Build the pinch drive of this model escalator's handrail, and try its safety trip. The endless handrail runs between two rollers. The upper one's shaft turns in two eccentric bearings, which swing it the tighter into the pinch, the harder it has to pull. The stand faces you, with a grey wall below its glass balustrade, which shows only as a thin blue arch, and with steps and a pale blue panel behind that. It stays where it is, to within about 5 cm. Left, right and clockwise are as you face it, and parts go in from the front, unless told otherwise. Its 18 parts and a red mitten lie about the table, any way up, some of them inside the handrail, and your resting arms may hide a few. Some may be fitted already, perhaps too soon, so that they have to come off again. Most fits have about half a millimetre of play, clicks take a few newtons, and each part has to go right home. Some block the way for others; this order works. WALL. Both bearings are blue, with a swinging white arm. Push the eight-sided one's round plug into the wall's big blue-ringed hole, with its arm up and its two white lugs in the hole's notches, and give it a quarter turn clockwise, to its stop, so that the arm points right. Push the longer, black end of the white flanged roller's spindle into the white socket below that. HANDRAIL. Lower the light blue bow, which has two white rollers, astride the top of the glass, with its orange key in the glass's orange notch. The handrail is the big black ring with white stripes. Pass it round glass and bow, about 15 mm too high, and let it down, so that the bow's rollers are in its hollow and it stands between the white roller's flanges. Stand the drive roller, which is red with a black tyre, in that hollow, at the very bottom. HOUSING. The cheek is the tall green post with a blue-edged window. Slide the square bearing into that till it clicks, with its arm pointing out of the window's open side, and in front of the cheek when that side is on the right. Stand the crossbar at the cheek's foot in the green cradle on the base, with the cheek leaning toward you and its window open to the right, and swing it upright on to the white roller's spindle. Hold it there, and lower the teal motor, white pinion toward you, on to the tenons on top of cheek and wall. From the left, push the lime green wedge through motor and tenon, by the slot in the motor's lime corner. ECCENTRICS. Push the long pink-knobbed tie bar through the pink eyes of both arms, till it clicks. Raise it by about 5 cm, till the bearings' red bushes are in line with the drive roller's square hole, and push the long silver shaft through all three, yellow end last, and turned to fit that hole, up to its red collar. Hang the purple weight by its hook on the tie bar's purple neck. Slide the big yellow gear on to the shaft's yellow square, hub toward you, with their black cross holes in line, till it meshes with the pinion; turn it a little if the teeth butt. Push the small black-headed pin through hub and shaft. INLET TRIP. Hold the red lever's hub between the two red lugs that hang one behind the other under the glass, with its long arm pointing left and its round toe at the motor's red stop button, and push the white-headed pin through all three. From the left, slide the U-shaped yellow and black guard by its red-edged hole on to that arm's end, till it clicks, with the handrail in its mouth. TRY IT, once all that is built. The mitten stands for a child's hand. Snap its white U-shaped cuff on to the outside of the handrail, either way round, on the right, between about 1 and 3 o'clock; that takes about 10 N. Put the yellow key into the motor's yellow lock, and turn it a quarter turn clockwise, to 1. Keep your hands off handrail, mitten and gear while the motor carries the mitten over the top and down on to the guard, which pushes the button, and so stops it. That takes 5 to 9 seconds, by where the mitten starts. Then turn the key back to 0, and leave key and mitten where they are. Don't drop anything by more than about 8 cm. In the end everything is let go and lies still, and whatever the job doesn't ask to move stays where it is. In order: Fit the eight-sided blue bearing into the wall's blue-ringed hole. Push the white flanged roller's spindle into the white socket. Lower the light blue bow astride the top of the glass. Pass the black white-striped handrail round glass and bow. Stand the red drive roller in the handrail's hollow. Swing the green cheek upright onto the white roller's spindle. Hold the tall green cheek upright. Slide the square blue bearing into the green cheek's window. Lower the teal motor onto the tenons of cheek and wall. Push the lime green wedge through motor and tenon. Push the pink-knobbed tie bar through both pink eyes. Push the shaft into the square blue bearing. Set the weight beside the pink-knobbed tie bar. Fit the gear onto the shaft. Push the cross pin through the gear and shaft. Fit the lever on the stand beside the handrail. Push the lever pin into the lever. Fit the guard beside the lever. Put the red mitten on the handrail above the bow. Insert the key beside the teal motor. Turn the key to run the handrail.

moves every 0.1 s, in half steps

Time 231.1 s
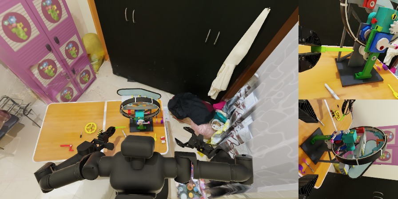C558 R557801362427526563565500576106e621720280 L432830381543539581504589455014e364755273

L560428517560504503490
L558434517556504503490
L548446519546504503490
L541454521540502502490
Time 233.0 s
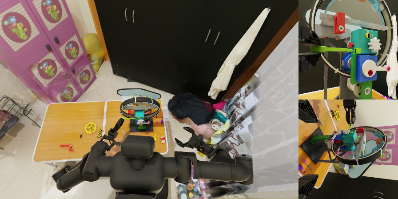C558 R557801362427526563565500576106e621720280 L450815394547500588500600500014e378776274

L510500502
L506498501
hold
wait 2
L504498501
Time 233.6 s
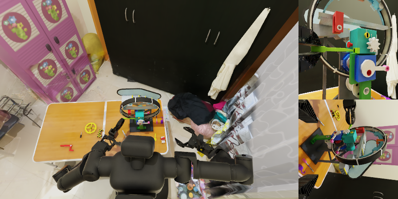C558 R557801362427526563565500576106e621720280 L451816394547500588500600500014e378777274

L508498501500498500490
L514496500
L518496501
L512498502
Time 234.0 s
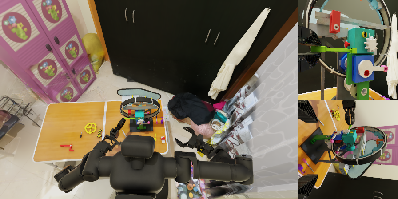C558 R557801362427526563565500576106e621720280 L453815394547500589500600500014e380779274

L510498502
L512498500
L512500500
L512498500
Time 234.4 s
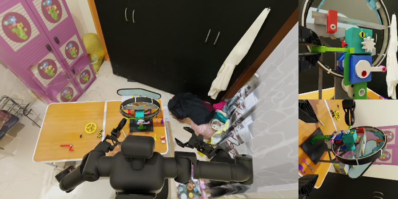C558 R557801362427526563565500576106e621720280 L455815394547500589500600500014e381780274

L512498502
L510498502
L506498501
hold
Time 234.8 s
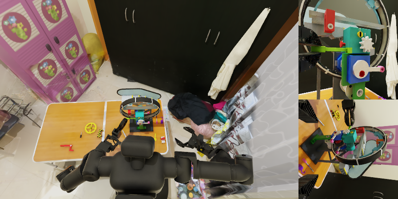C558 R557801362427526563565500576106e621720280 L457815395547500589500600500014e382781274

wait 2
L508498499496500499490
L514500500
L520498499
L520500501
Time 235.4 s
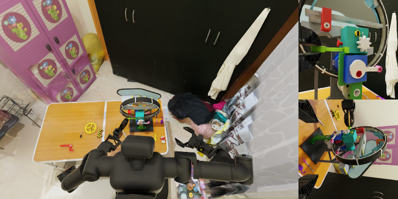C558 R557801362427526563565500576106e621720280 L460816395546502589500600498014e383782274

L516498500
L512498500
L512500500
L512498500
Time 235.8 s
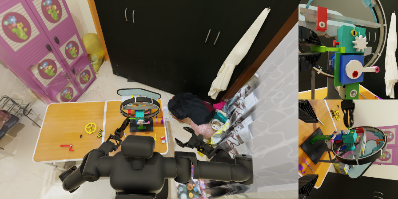C558 R557801362427526563565500576106e621720280 L462816395546502589500600498014e385783274

L512500500
L512498500
L508498501
L504498501
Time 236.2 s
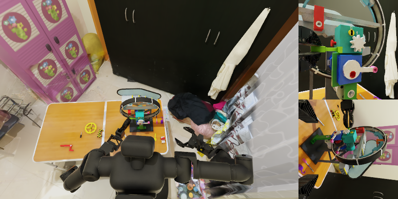C558 R557801362427526563565500576106e621720280 L464816395546502589500600498014e386784275

hold
hold
L502498500500500500514
L502498500500500500510
L500500500500500500508
